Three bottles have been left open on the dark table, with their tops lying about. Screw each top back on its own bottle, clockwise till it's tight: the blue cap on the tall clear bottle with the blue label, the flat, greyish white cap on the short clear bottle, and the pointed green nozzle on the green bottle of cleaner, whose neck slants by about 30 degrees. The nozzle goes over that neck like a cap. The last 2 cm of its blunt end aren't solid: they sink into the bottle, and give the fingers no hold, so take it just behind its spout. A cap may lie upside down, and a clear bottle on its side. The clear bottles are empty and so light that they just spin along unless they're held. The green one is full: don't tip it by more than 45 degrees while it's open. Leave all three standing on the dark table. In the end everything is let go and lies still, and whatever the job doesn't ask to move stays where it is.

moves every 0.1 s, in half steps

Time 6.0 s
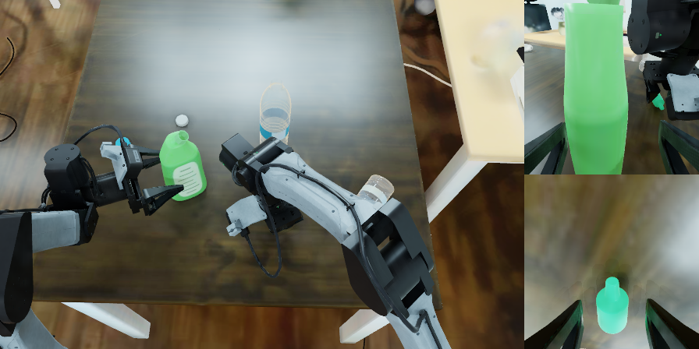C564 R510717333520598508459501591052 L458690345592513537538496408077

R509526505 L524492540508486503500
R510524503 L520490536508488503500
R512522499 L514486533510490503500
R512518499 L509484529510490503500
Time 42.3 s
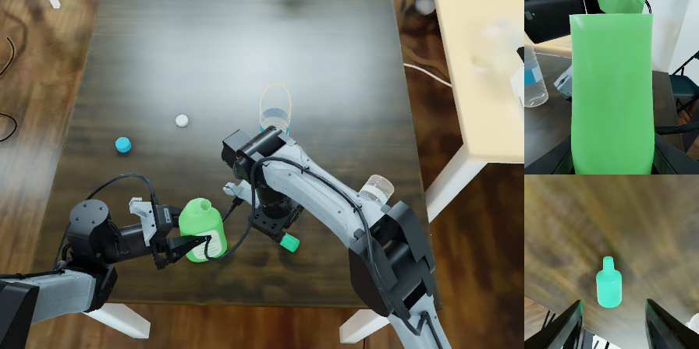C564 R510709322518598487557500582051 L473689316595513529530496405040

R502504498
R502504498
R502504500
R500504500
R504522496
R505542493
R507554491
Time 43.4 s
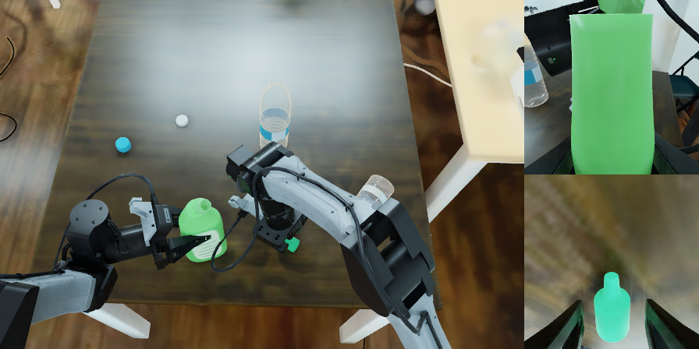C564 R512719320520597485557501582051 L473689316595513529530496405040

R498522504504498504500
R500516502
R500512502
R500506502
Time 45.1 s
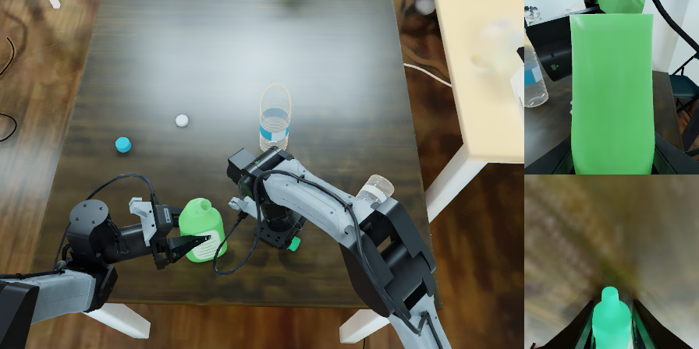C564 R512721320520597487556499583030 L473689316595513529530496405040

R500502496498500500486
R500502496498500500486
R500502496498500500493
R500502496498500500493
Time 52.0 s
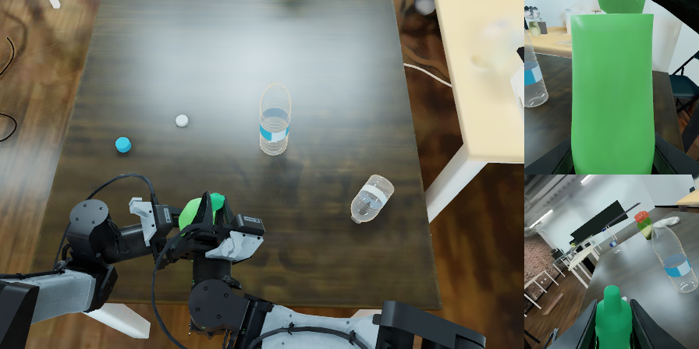C564 R480661319498497600584554504026 L473689316595513529530496405040

R488516501503502506490
R488512501503502508490
R488506501503502508490
R484510502
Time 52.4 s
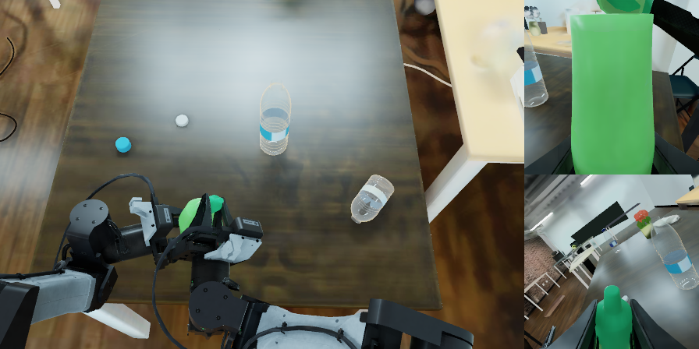C564 R479663319499496600583556504026 L473689316595513529530496405040

R480522500500500498490
R474532499499498492490
R474532499497496490490
R472540497496494484490
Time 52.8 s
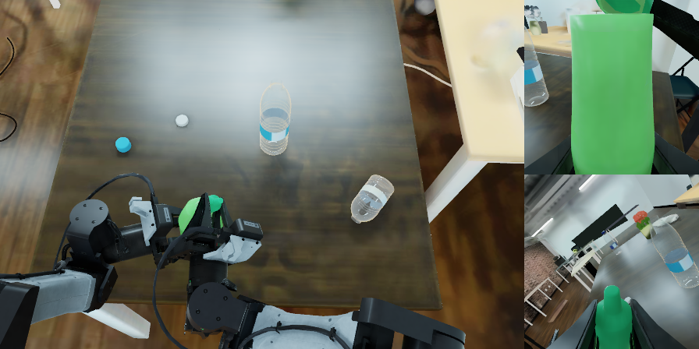C564 R479663319500495600580559503026 L473689316595513529530496405040

R469546495496492480490
R467548496496490478490
R469548495496490478490
R469548495495490476490
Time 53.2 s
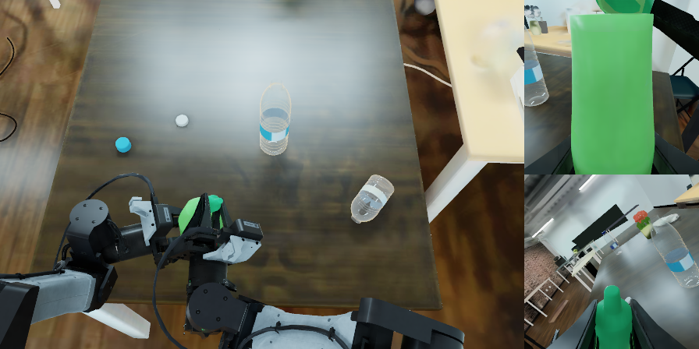C564 R478663319500495600580560503026 L473689317595513529530495405040

R476534499496494482490
R482522500497496488490
R480522500497496488490
R480524500497496488490
R480524500497496488490
R480524500497496488490
R480524500497496488490
R480524500497496488490
R482524500497496488490
R482524500499496490490
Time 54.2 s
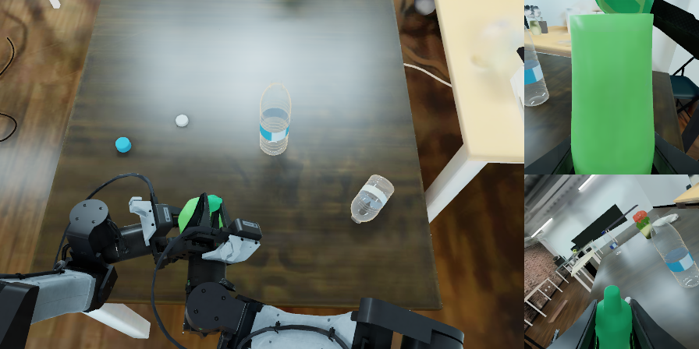C564 R478663319501495600580560503026 L473689317595513530530495405040

R482524500499496490490
R490506501499496490490
R496488500499496490490
R496486500499496490490
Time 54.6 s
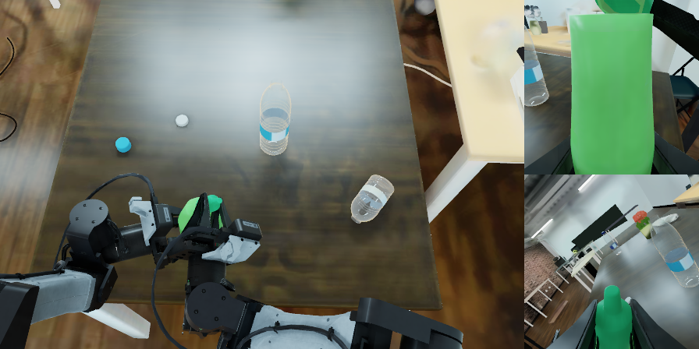C564 R478663319501495600580559502026 L473689317595513529530495405040

R498484500499496490490
R496486500499496494490
R496488500
R496492500
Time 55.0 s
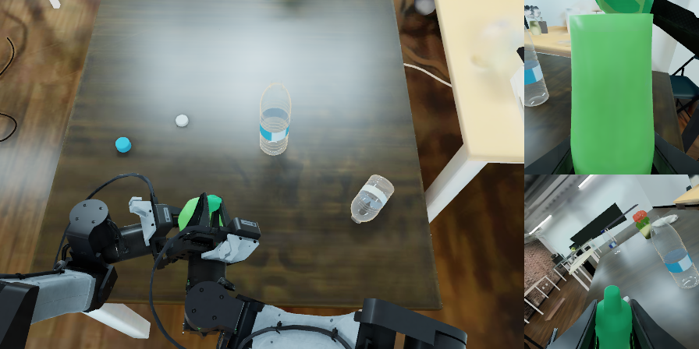C564 R478663319500496600582557502026 L473689316595513529530496405040

R494496501
R492498501
R490502501
R488504501
R486508502
R480518502499496494490
R476526501499494492490
R474530501499494490490
R472534499499492488490
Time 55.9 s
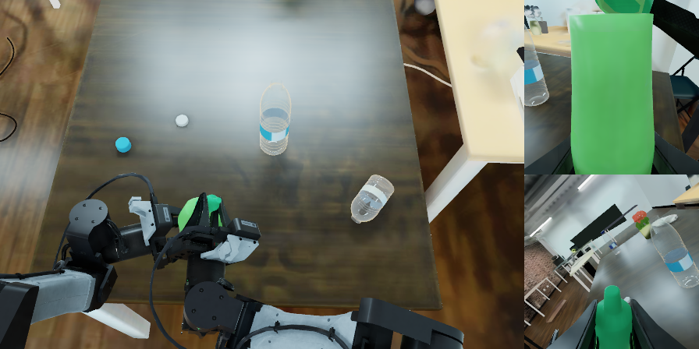C564 R478663319501495600581559502026 L473689317595513530530495405040

R472540499496490484490
R472540497496490482490
R476536499496492482490
R490524501497498490490
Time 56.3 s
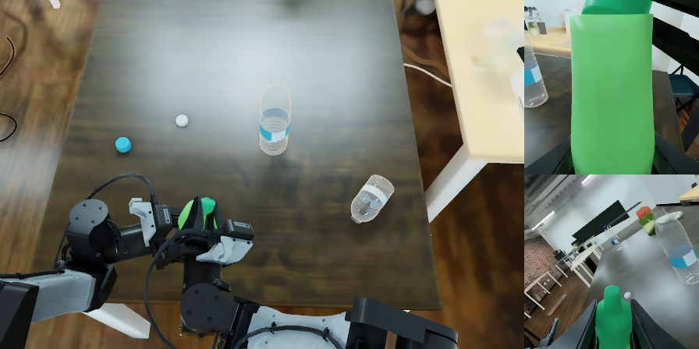C564 R476665319498496600583556504026 L473689316595513529529497404040

R494512503499500494490
R498502504500502500490
R498504502
R498504502
R498504502
R498506502
R498504502
R498504502
R498506502
R498506502
R498506502
R498506502
R498506502
R498506502
R498506502
R498506502
R498506500
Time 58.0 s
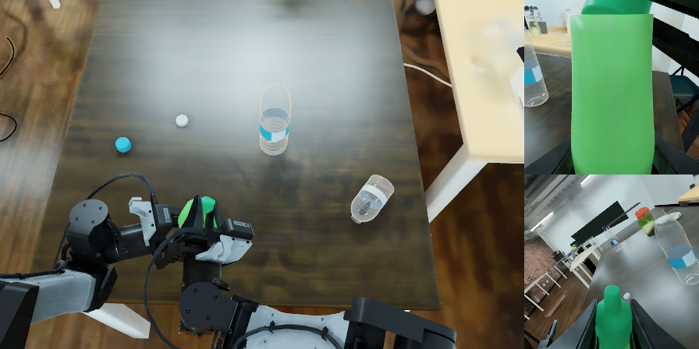C564 R475665319499496600583556504026 L473689316595513529530496405040

R498506500
R498504500
R498504500
R498504500
R498504500
R498506500
R498504500
R498504500
R500502500
R500500500500500500490
R500500500500500500531
R500500500500500500531
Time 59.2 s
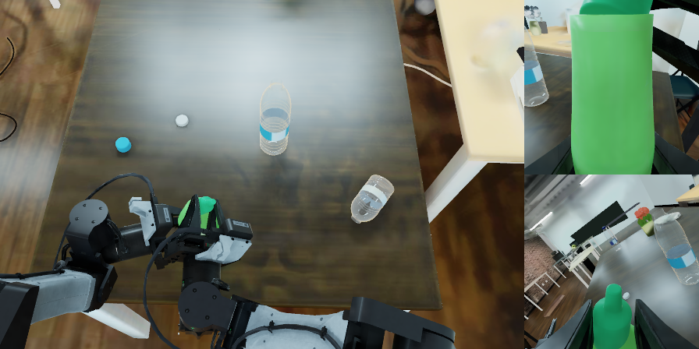C564 R475667320499496600584554503045 L473689316595513529530496405040

R500498500500500500521
R504482498503500508500
R506474497503500512500
R506474497503500512500
R506474497503500512500
R506474497503500512500
R511464489503500512500
R518456478503500512500
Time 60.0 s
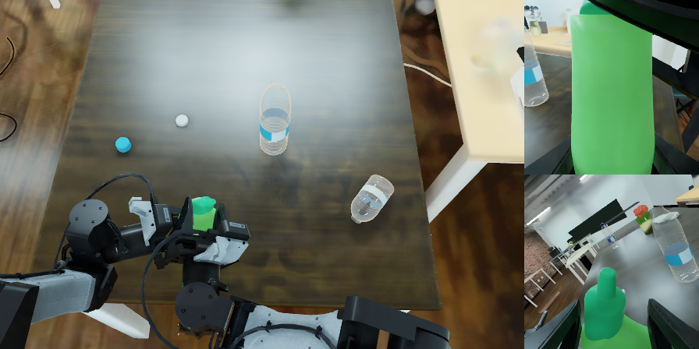C564 R475669319498497600585552503055 L473689316595513529530496405040

R537432452503500510500
R554404428503500510500
R558384457505494475500
R554382500507488439500
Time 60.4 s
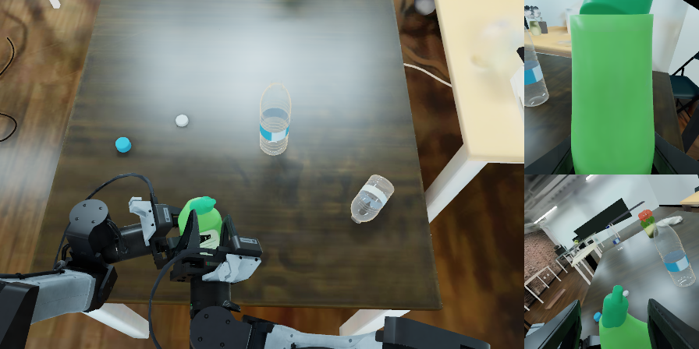C564 R480657311494496600587549507055 L473689316595513529530496405040

R547414543507478399500
R539448566506470373500
R533484561503460359500
R525504546498452353500
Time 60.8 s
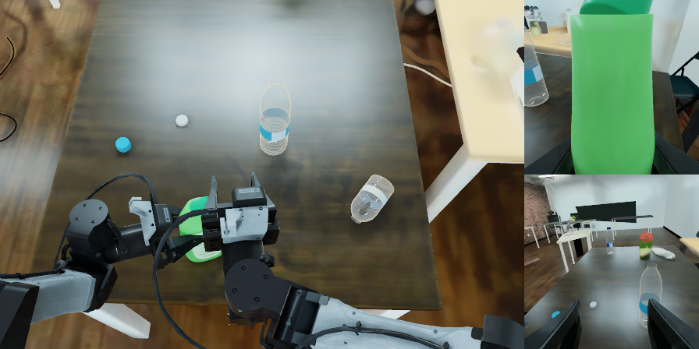C564 R488647321483500599599497517055 L473689316595513529530496405040

R509520529496442354500
R498528520494436356500
R479526510493428364500
R468518504494422370500
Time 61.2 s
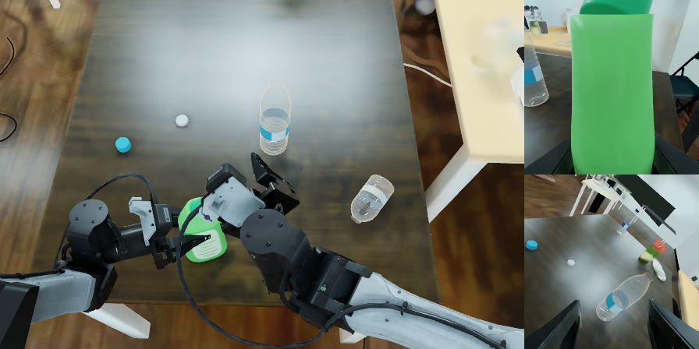C564 R490652327465525590566438543055 L473689316595513529530496405040

R463516494493412380500
R458526488491406384500
R456546481488396389500
R458558470484388393500
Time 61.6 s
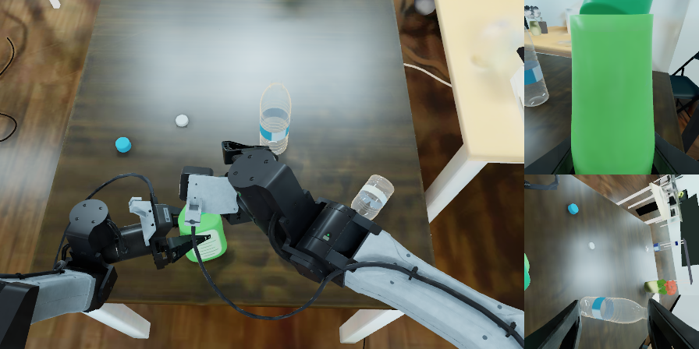C564 R483652329451552570502420561055 L473689316595513529530496405040

R469554455482380407500
R481546442479376420500
R498538424477374438500
R508534411473372453500
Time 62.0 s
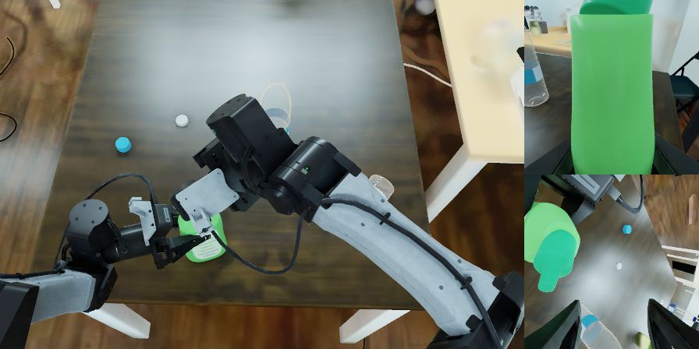C564 R478657327446576535442436550055 L473689316595513529530496405040

R503550415474398469500
R490564427476422481500
R487562441481450490500
R484544464488470497500
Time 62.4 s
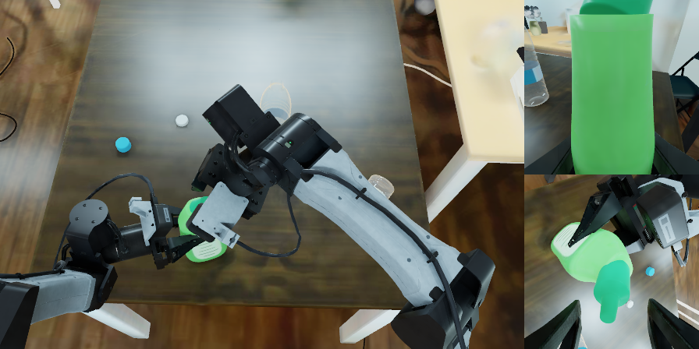C564 R478666320448585508420448532055 L473689316595513529530496405040

R487518475494484503500
R490504481496490504500
R491498487496494504500
R493494489498494504500
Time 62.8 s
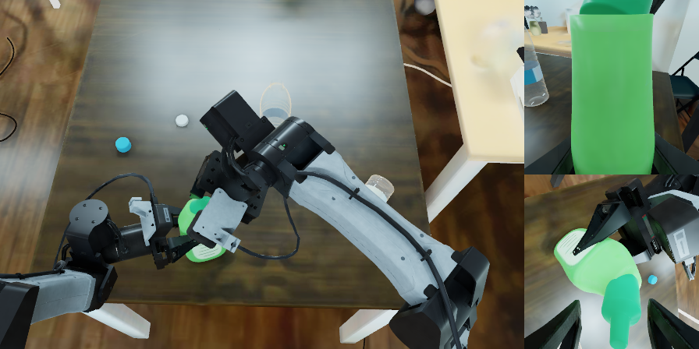C564 R477668319448585505419449529055 L473689316595513529530496405041

R493494489498496504500
R493494491498496504500
R495494490496496504500
R495494490496496504500
R495494490496496504500
R495494490498496504500
R495494492
R497494492
R497494492
R497494494
R497494494
R497494492
R497494494
R497494494
R497494492
R497494494
R497494494
R497494494
R497494494
R497494492
R497494494
R493488491
R489482487
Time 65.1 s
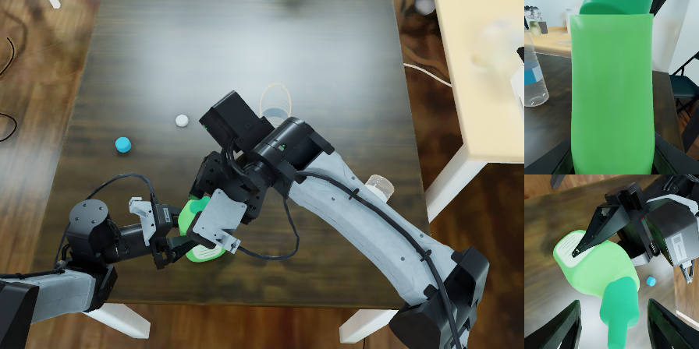C564 R477668318448585504419449528055 L473689316595513529530496405041

R491484487
R493486491
R497494494
R497494494
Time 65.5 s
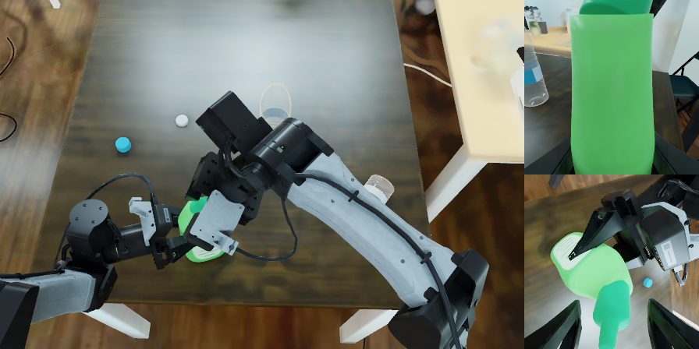C564 R476666317447585504419448527055 L473689316595513529530496405040

R498494496
R498494496
R498496496
R498496496
R498494496
R498496496
R498494496
R498496496
R498496496
R498496496
R498496496
R498496496
R498496496
R498496496
R498496496
R498496496
hold
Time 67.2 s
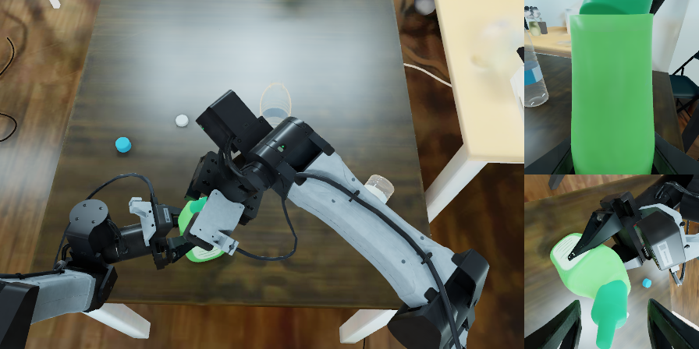C564 R475666317446584504419448527055 L473689316595513529530496405040

hold
hold
R500500498498502500493
R500500500498502500493
R500500500498500500486
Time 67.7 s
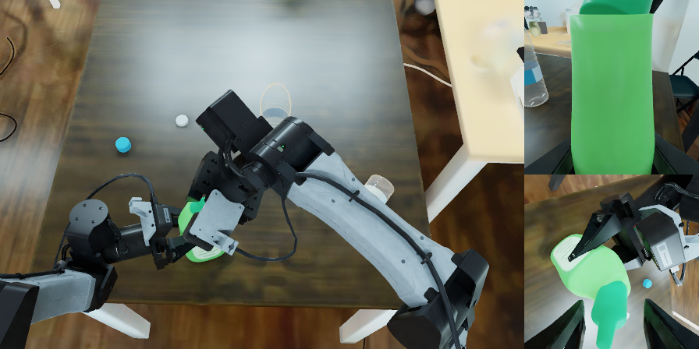C564 R475666317446584503419448527047 L473689316595513529530496405040

R500500500500500500486
R500500500500500500486
R500500500500500500486
R500500500500500500486
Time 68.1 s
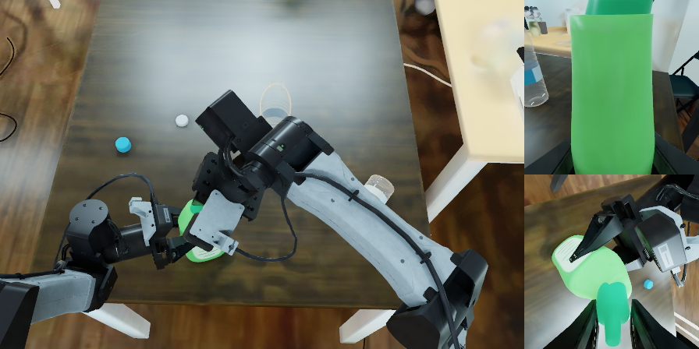C564 R476666317447585502419449528027 L473689316595513529530496405040

R498498502500500502486
R496496502502500502486
R496496502502500502493
R496496504502500502493
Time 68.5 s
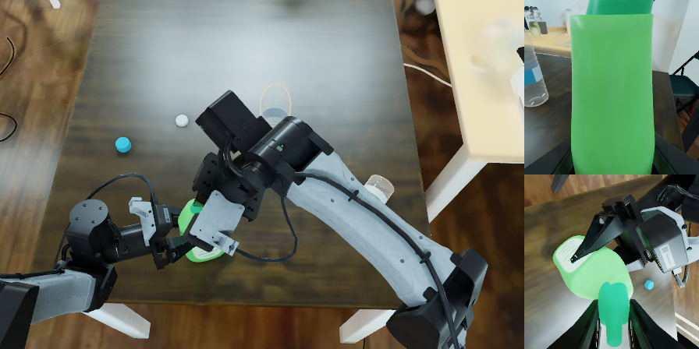C564 R476666316447585502419449528025 L473689316595513529530496405040

R496498504502500502493
R496498502
R498496502
R498498502
R496496502
R496498502
R498496502
R498498502
R496498502
R498498502
R498498502
R496496502
R498498502
R498496502
R498496504
R496498502
R498498502
R498498502
R498496502
R498498502
R498498502
R498496502
R496496502
R498496502
R498498502
R492514501506504497490 L504500498
R486530500509506493490 L505502493500504500490
R486532500509506493490 L507500491
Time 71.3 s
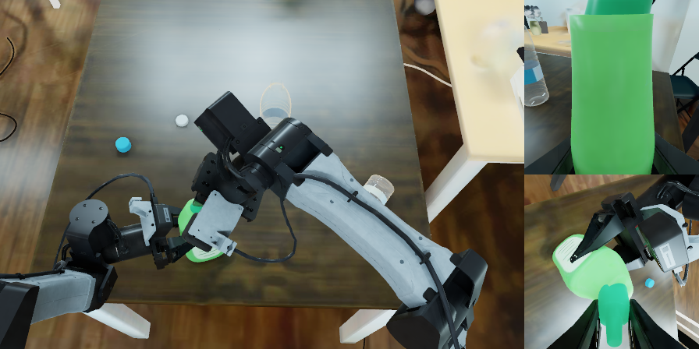C564 R475666317448585504419449529025 L473689317595513530530496405041

R488534497507504493490 L509500489502506500490
R486534498479540496490 L509500489502506500490
R484534498453576497490 L509500489502508500490
R484532498432608500490 L509500489502508500490
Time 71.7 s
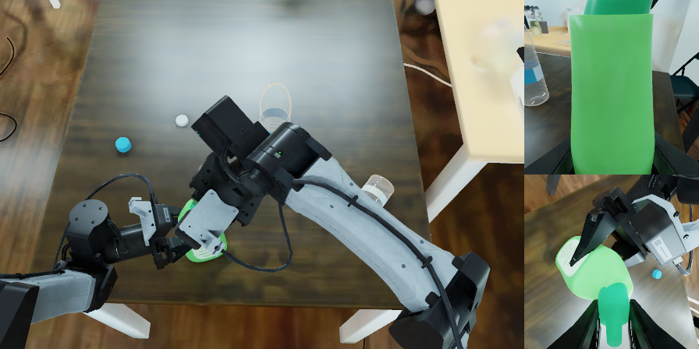C564 R475666317449586507427453549025 L473689317595513530530496405040

R484532498420626501490 L509500489502508500490
R484532500414634503490 L509500489502508500490
R484532500412640504490 L509500489502508500490
R484532502410644504490 L509500489502508500490
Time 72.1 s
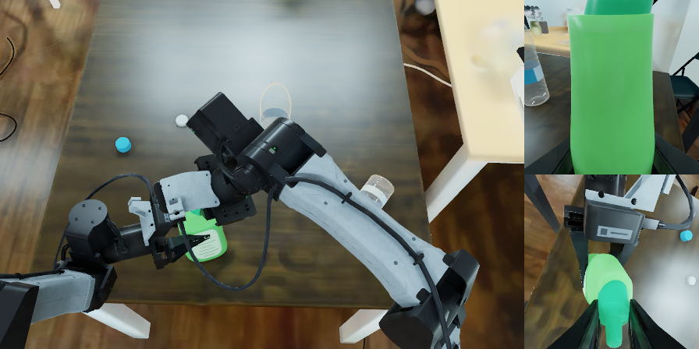C564 R474666317451587506473478594025 L473689317595513530530496405040

R486532502406646504490 L511500489502508500490
R488532503404648505490 L511500489502508500490
R488532503402650505490 L511502489502508500490
R500500500500500500490 L500500500500500500490
